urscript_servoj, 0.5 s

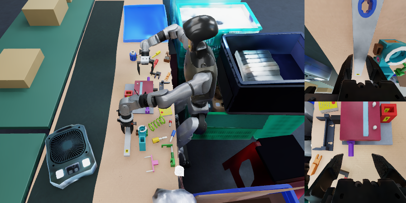R joints -44 -75 50 8 31 4 64, 255 -177 60, 3 57 -82, 100 -6 -1, 69. L joints -91 40 -107 45 -16 21 -68, 356 220 41, 1 26 -96, -100 3 -1, 28. Camera 260 737 948, -3 -61 -79, -100 5 0
servoj([-0.7674, -1.3015, 0.8708, 0.1340, 0.5448, 0.0704, 1.1107]) # right
rq_move(42) # right
servoj([-1.5928, 0.7049, -1.8732, 0.7889, -0.2792, 0.3591, -1.1803]) # left
rq_move(168) # left

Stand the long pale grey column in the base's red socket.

rq_move(39) # right
servoj([-1.6912, 0.8077, -1.8627, 0.6044, -0.2878, 0.3847, -1.2106]) # left
rq_move(255) # left
